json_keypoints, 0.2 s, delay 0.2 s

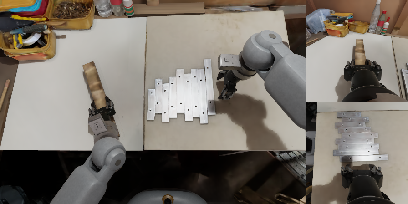R 600 -197 41, 1 17 -98, 100 -2 0, 77. L 558 268 43, 75 32 -57, 39 -92 0, 46. Camera 303 5 862, 28 6 -96, 2 -100 -6
{"right": {"points": [598.6, -217.7, 159.0, 550.8, -195.9, 40.6, 648.3, -198.0, 41.0]}, "left": {"points": [467.8, 229.7, 111.5, 571.1, 237.3, 42.4, 545.4, 298.6, 42.7]}}

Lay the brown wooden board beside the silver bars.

{"right": {"points": [575.5, -241.9, 185.5, 533.7, -197.5, 71.4, 629.6, -210.0, 72.4]}, "left": {"points": [434.2, 223.5, 113.7, 532.7, 221.1, 44.5, 531.0, 241.8, 44.4]}}
